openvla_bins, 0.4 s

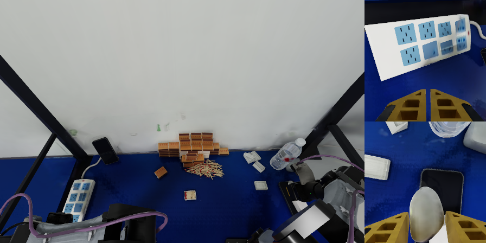R 454 268 687, -1 29 96, 98 -20 7, 32. L -396 341 587, -23 16 96, 14 -97 19, 0. Camera 794, 0 -64 -76

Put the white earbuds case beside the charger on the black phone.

134 136 140 124 128 135 73 128 128 128 128 128 128 0
